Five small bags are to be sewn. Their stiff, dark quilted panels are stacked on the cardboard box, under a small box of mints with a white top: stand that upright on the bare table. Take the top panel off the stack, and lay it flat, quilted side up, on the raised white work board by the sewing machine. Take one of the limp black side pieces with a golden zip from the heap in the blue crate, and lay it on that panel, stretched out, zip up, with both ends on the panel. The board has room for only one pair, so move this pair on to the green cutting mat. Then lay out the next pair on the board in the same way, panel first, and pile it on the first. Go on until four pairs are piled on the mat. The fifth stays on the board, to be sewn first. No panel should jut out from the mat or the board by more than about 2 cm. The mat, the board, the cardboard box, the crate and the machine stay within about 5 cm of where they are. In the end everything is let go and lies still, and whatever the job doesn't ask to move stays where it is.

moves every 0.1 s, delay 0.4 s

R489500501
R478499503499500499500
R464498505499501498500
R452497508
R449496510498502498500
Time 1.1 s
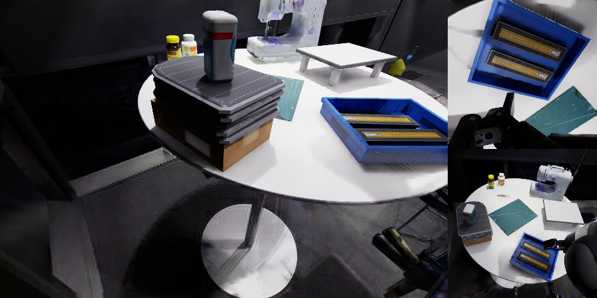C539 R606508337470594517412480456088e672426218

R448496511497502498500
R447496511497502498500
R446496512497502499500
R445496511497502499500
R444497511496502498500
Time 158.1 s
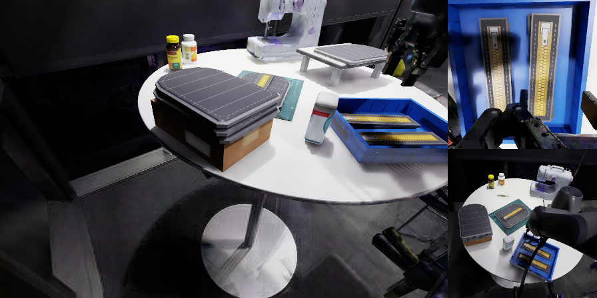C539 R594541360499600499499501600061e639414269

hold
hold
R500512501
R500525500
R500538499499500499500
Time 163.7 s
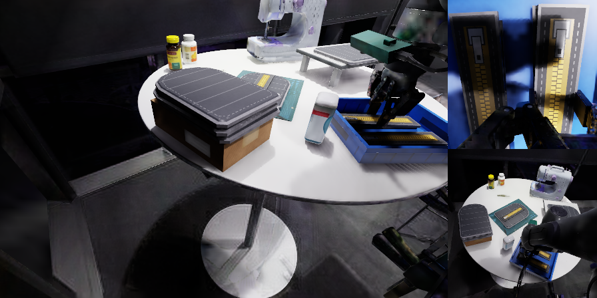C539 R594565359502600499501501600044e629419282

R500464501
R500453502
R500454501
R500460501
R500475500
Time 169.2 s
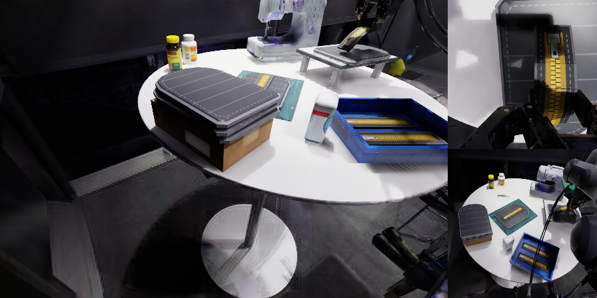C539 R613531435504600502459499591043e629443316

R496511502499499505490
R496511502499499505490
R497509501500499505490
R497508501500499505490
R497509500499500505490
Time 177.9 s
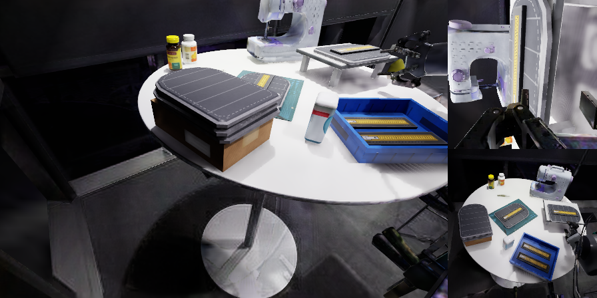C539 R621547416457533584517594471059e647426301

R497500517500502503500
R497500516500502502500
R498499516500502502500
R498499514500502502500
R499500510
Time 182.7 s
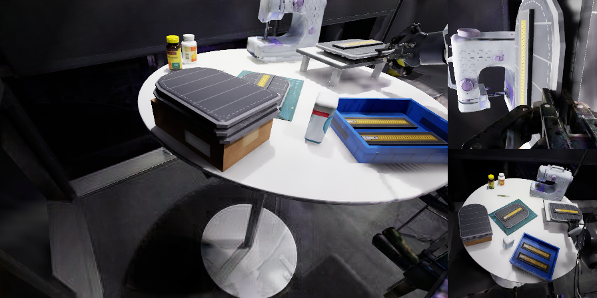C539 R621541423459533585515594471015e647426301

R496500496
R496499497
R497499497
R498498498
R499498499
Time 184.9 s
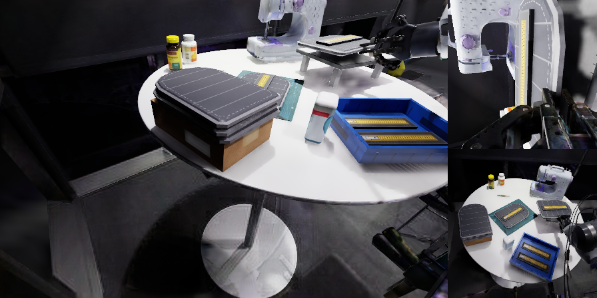C539 R603538417445534576521594473015e643424297

R466501488499491499490
R460502487499490499490
R469501491499493499490
R467502492499493499490
R465504492499492499490
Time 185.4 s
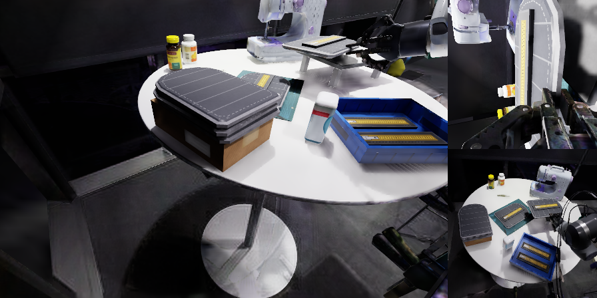C539 R590538411436535569524594475015e641424297

R460506491499490499490
R468506496499493499490
R466510497499492499490
R464514498498491499490
R459519497498489498490
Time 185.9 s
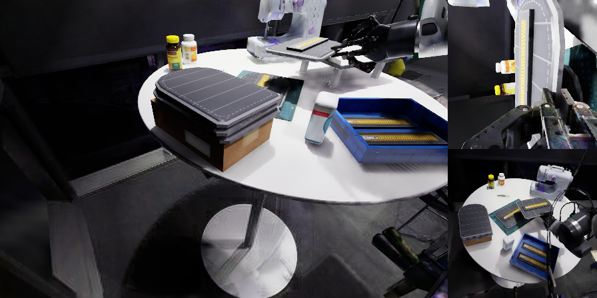C539 R576538405429536560528593477015e638424296

R467517501498492499490
R467523502498491499490
R469528502498490499490
R469530503499490499490
R473528505499492499490
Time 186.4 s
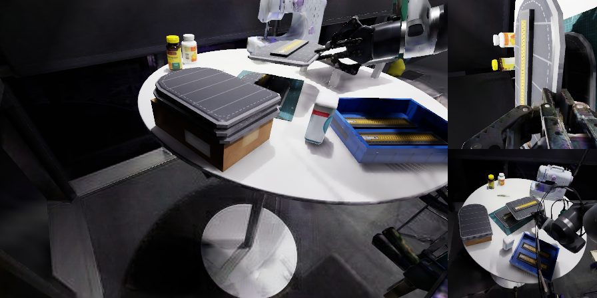C539 R564539400422537551531593480015e636424297

R478528507499494500490
R484526509499496501490
R489524510500497501490
R491522510
R492519510500498501490
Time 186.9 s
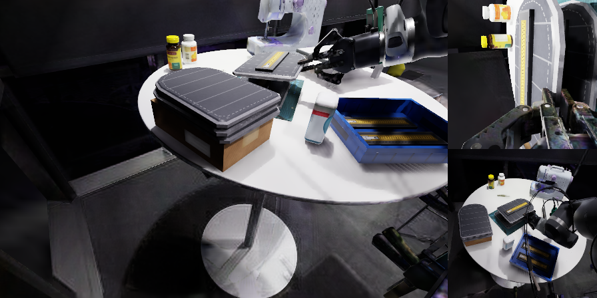C539 R553546396417540539536592483015e633429303

R494517510
R495516510
R495516510
R496516509
R496514509
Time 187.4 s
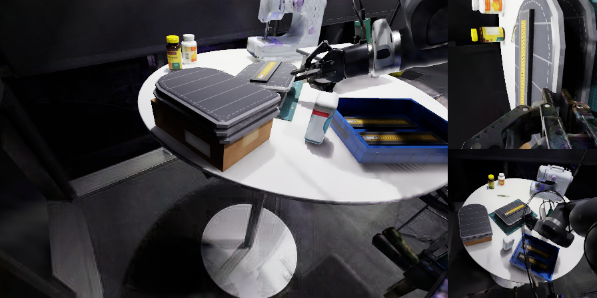C539 R550553395416541535537591483015e632433308

R497512509
R497509510503499501490
R497508510503499501490
R498507510503500500490
R498507509503500500490
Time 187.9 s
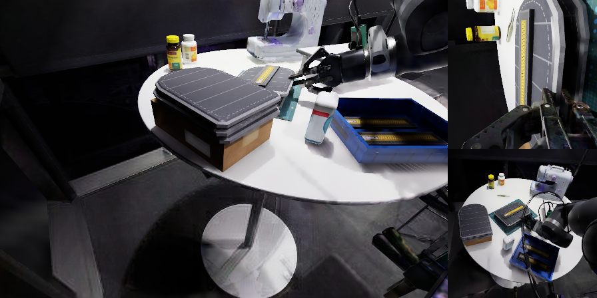C539 R550556395415541534537591482015e631435310

R498507508
R498505506
R498503504
R499501502
hold
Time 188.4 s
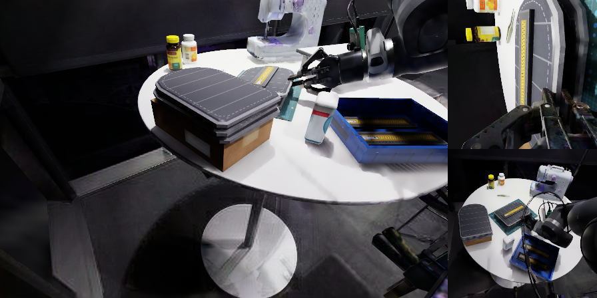C539 R550557397415540534537591483015e631436311

hold
hold
R502499499
R502499499
R502499498
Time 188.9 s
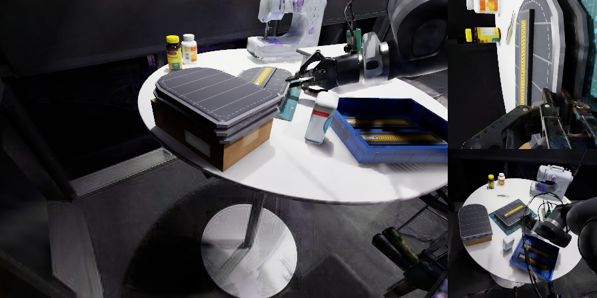C539 R549558398415539534536592485015e630438313

R501499498
R501499498
R501499498
R501499498
R501499498
R501499498
R501499498
R501499498
R501499498
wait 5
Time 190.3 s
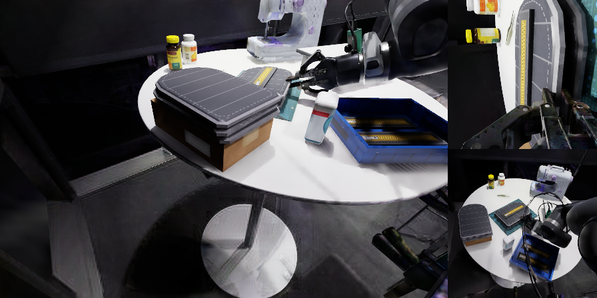C539 R549558398415540535536592484015e630438312

hold
R499500501500500500514
R499500501500500500512
R499500501500500500512
hold
hold
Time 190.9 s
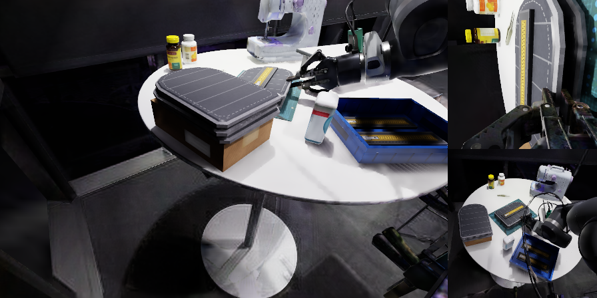C539 R549558398415540535537592484015e631437312

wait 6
R500501501498500496500
R501502501497500492500
R504501498496500492500
R508499495496499494500
R514498492497499496500
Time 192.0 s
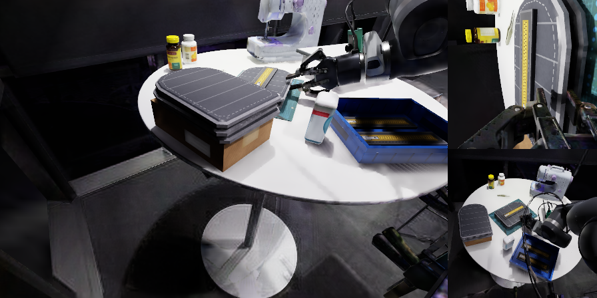C539 R549558398415540535537592484027e631437312

R521498490497499498500
R522494486499493498500
R521489483500487498500
R514482481501481497540
R507479479502477497540
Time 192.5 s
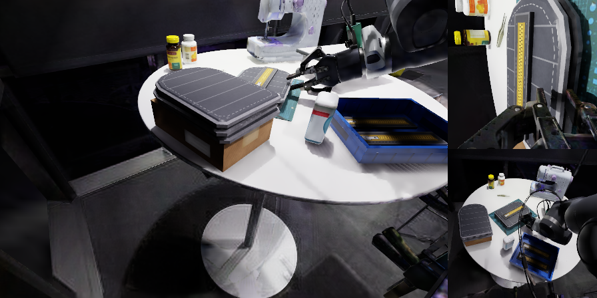C539 R551558398419547535544588483027e630436310

R498478476502475496540
R492480473502474495540
R486482471502474494536
R481483472501474494526
R474485471501474493516
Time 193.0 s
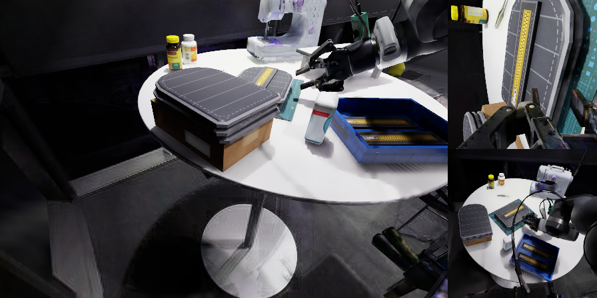C539 R555555395418551524551586493040e632433308

R470488470500474491507
R467491470499475490500
R466493470499475490500
R476497478498482492500
R477500479498483491500
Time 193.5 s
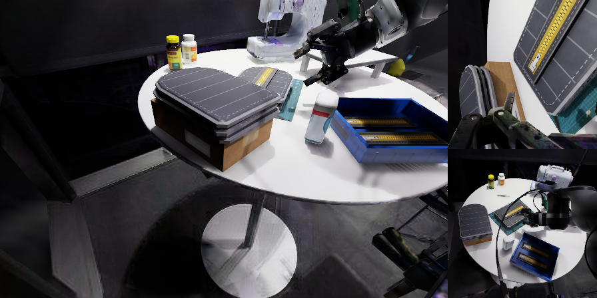C539 R547547385419558498557580519086e631430303

R476503478497483490500
R479505481497484491500
R474508480497485490500
R471511479497484489500
R472513481497485488500
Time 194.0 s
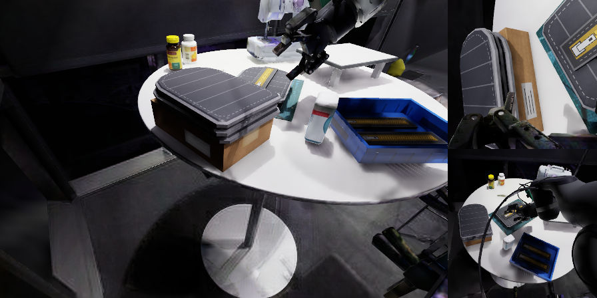C539 R534542375429567480558572538086e625430301

R471514482497486488500
R475514485497488488500
R480515488497490489500
R485515491497492490500
R490514494497493491500
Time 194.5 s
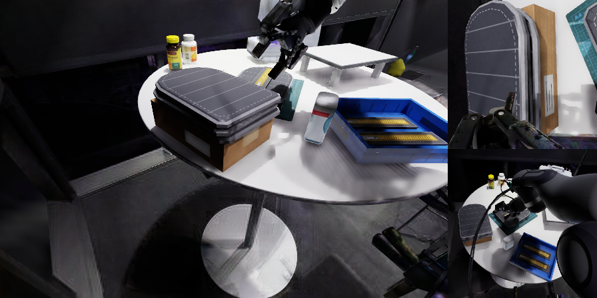C539 R521541366441575469557565551086e619432301

R498514498496495492500
R500513499496496493500e483514504
R502513500496497493500e483513502
R501513498497497493500
R497511496497497494500
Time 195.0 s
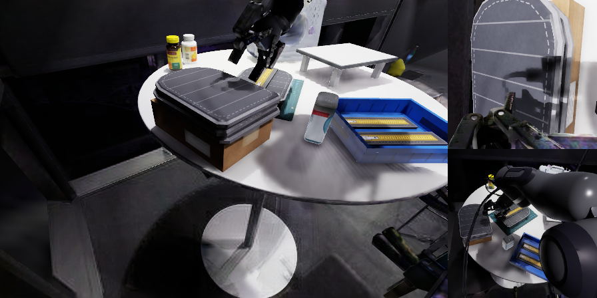C539 R511541361452580464556560558086e612436301

R497511495497497494500
R499512496496497494500
R503512499496498494500
R507513501497498494500e489511503
R509513503497499494500e490510503
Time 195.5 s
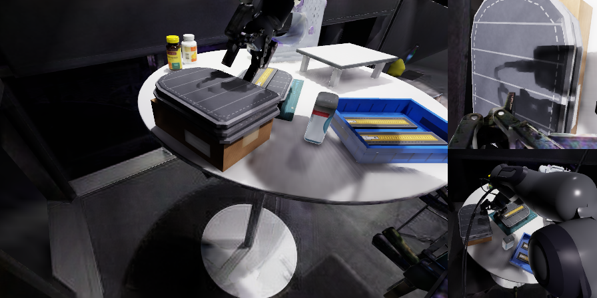C539 R508542359456582463555557560086e608438300

R509512502497499495500
R508511500496500496500
R508510500496500496500
R507509501497500497500
R504507502498500498500
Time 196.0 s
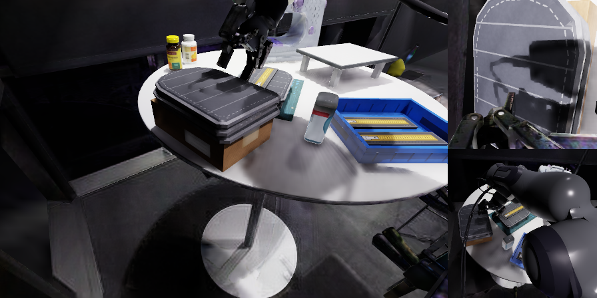C539 R506542359459583462555556562086e606439300

R501503501
hold
hold
hold
hold
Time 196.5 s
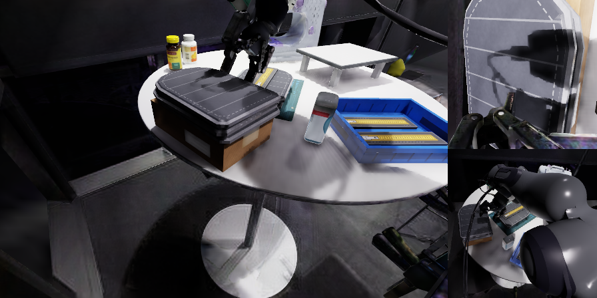C539 R508545359461583460557556560086e604441301

R503500499
R503500500
R502500499
R502500499
R502500499
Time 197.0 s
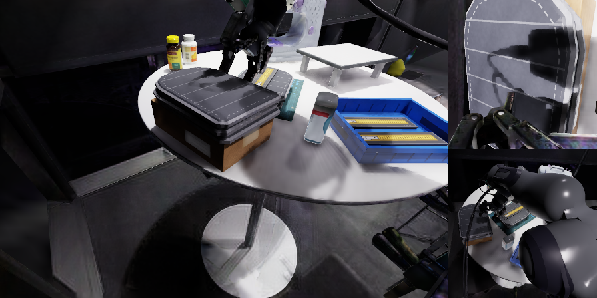C539 R507545359461583459557556560086e604442301

hold
hold
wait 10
R500506499500502500500
R500513497500505500500
R499517498500505500500
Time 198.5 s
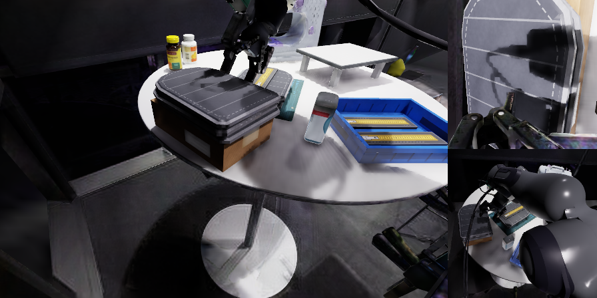C539 R508545359462583459557556560086e604441301

R497519498500504501500
R494513498500503501500
R491508499e493504497
R491505500e493504498
R491505500
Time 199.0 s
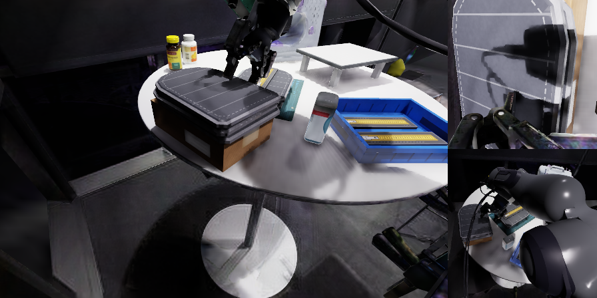C539 R510548358462584460559555559086e604441301

R492505500
R492505500
R498505506
R504505511
R510505516
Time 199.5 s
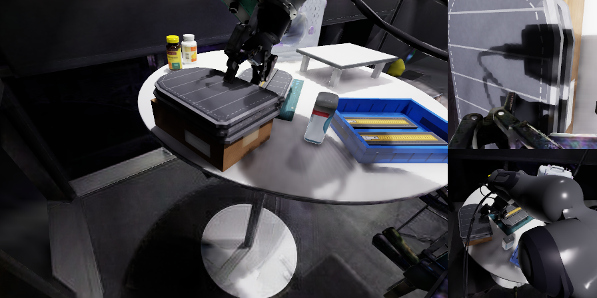C539 R510550358462584460560555558086e604441300

R513505518
R513505516
R513505515e497506504
R512505513e497506504
R511505511
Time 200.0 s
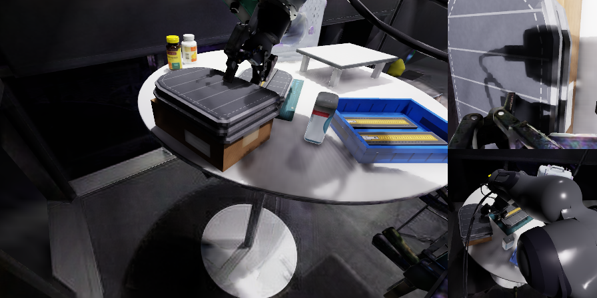C539 R510550359460583461561555557086e603441300

R508504509499497501500
R505504506499497501500
R503504504499497501500
R501502502499497501500
R499500500
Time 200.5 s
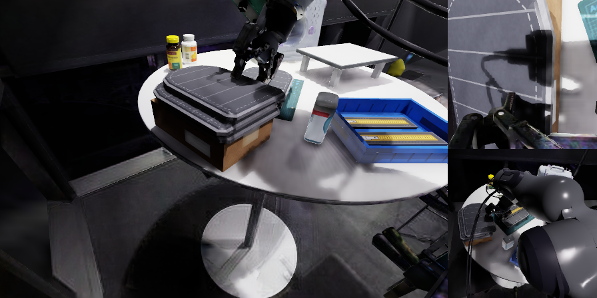C539 R514550363460583463561555557086e604441300

hold
hold
hold
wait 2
R499501502
R499501502
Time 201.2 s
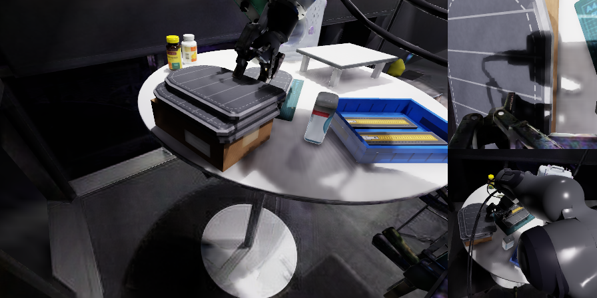C539 R515550364459583463561555557086e604441300

R499500502
R499500502
R499500502
hold
R500493501
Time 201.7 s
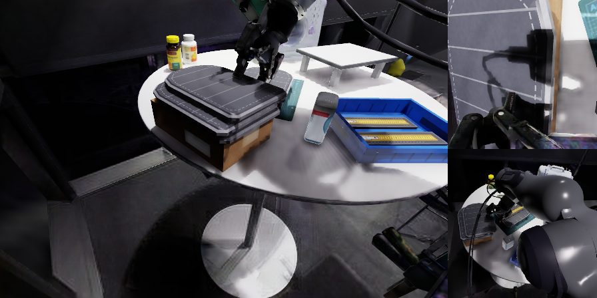C539 R515550363460583461559556558086e603442301

R501486500
R501483500497501502500
R502482499495500504500
R502483499490500509500
R501486500486500514500
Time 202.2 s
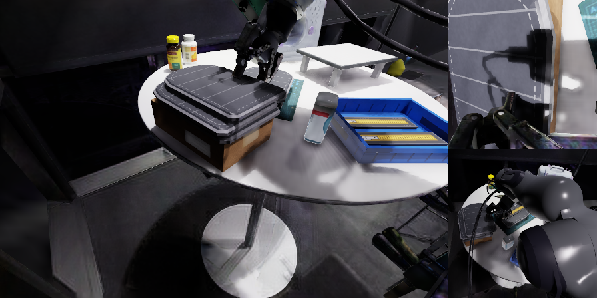C539 R514550364460583461559556558086e603442301

R499490502483499517500
R498494504482499518500
R496496504481499519500
R494495504481499519500
R493495503482499519500
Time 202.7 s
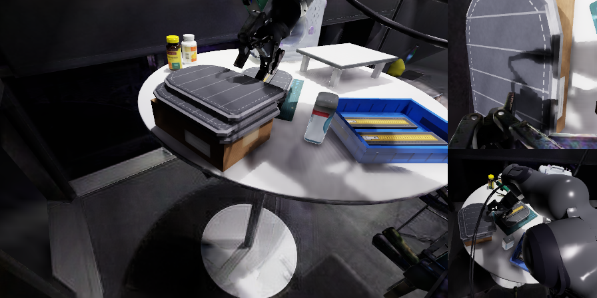C539 R515545364453575453553567552086e606443304

R493494504482498519500
R492496502486498515465
R491498500489499511465e501529517
R491498499494499507468
R492497498497499503479
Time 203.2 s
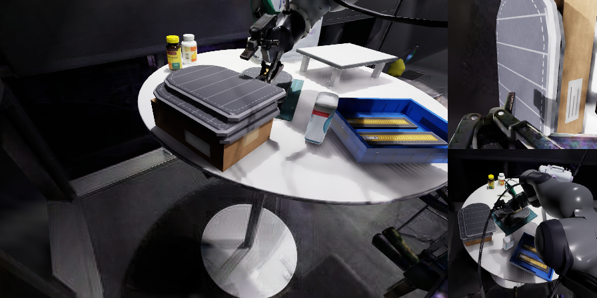C539 R515543365438548438535588534086e610453316

R494495498499499501489
R496495498
R497495497
R497497496
R498498496
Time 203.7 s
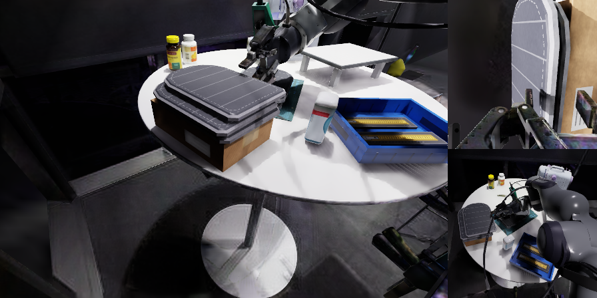C539 R514544366434533433523595523051e611462322

R498499497
R499499498
hold
hold
hold
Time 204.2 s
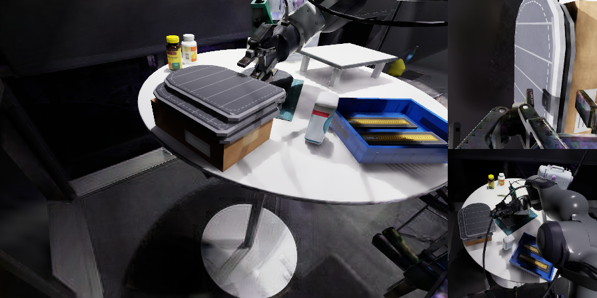C539 R513543366434532432522595524050e611462322

hold
hold
hold
hold
hold
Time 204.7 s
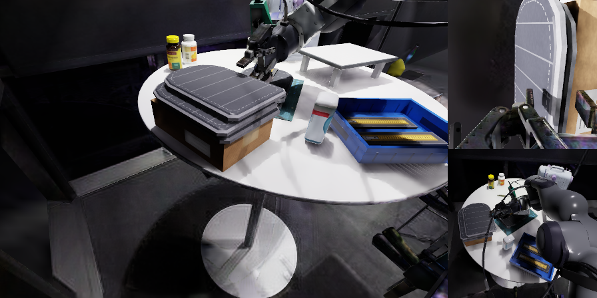C539 R512543365434532432522595523050e611462322

hold
hold
hold
hold
R502501500500500500460
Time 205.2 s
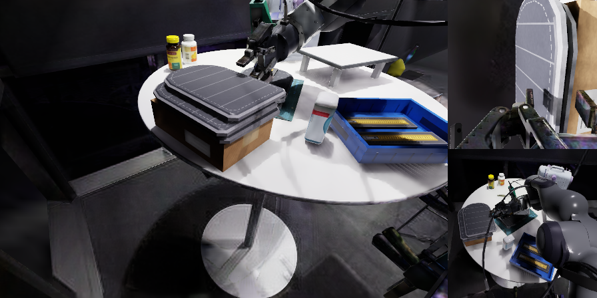C539 R512543365434532432523595523050e611462321

R502501500500500500460
R502501500500500500460
R502501500500500500464
R501501500500500500475
R501500500500500500485
R501500500500500500486
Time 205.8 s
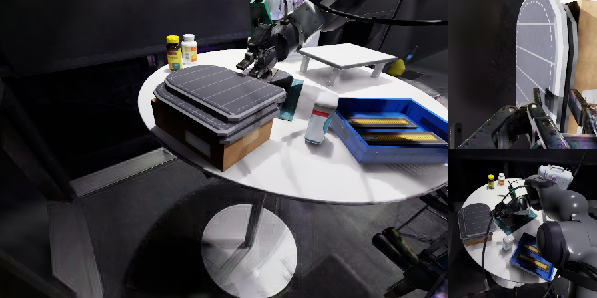C539 R512542365434532432523595523031e611462321

R501500500500500500486
R501500499500500500486
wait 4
R499492500
R499484500
R499478500
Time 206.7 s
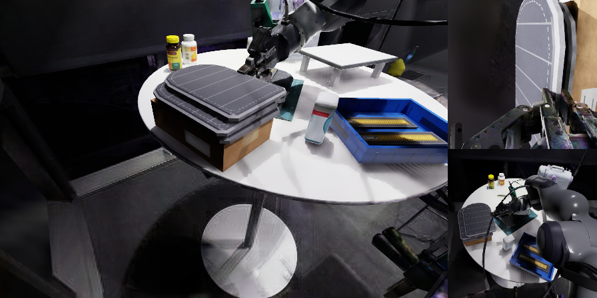C539 R513542365434532432523595523015e611462321

R499473499
R500478499
R501485498
R501492497
R501496497
R501498498
R501497499
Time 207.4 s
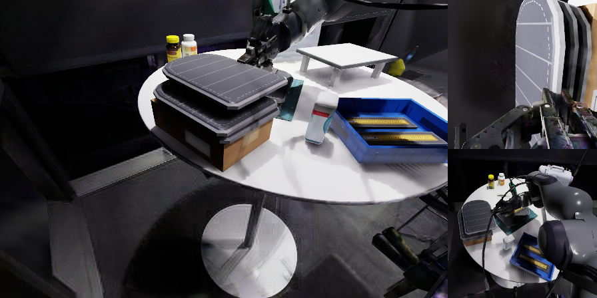C539 R512537366434533433523594524015e612459320

R500496499
R500496499
R500497500
R499498501
hold
